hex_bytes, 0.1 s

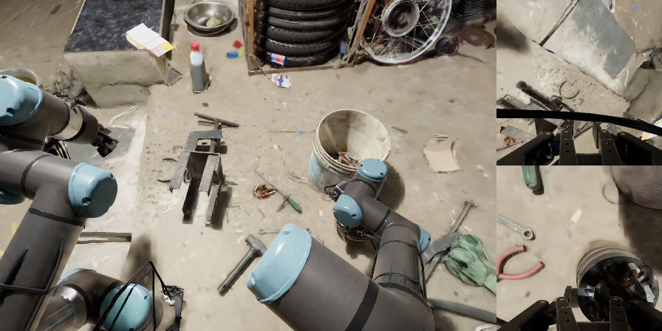R 365 915 357, 9 98 -15, 86 0 51, 45. L -361 553 462, 1 87 49, -61 -39 69, 30. Camera 989, 1 83 56, 100 -1 0

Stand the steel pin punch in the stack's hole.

8017FF7B5800800800795800800800800800800A9D
